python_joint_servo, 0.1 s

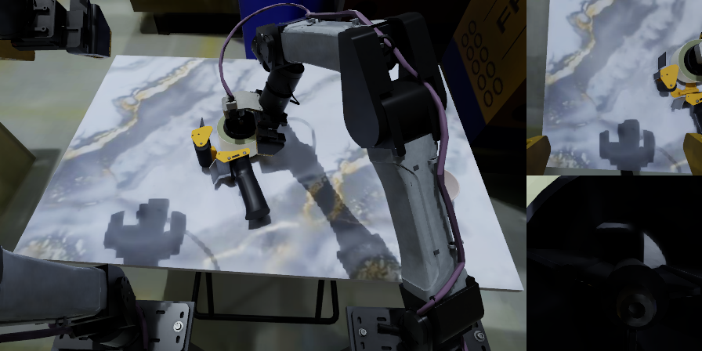R joints 27 138 111 -59 -20 -73, 403 34 24, -8 33 -94, 98 19 -2, 94. L joints 14 78 99 -83 7 10, 279 278 319, 47 0 -88, 3 -100 2, 89. Camera -76 4 565, 56 2 -83, 3 -100 -1
right.servo_j([0.464, 2.402, 1.936, -1.028, -0.345, -1.278])
right.gripper.move(0.094)
left.servo_j([0.238, 1.365, 1.719, -1.450, 0.114, 0.174])
left.gripper.move(0.089)

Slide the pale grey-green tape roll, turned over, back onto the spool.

right.servo_j([0.471, 2.410, 1.958, -1.032, -0.363, -1.269])
left.gripper.move(0.090)
